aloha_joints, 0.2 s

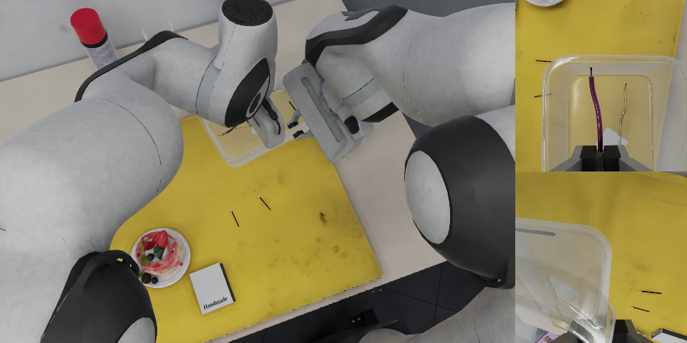R joints -3 14 -7 -135 59 126 64, 483 -239 152, 6 67 -74, -96 -17 -24, 12. L joints -21 29 -19 -102 12 129 -100, 520 -151 198, 0 1 -100, 98 18 0, 5. Camera 118 -21 918, 37 -13 -92, -34 -94 0
[-0.366, 0.512, -0.327, -1.773, 0.208, 2.246, -1.749, 0.07, -0.053, 0.238, -0.128, -2.358, 1.025, 2.202, 1.119, 0.15]

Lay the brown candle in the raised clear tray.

[-0.380, 0.569, -0.314, -1.760, 0.223, 2.288, -1.755, 0.00, -0.053, 0.238, -0.128, -2.358, 1.025, 2.202, 1.119, 0.00]
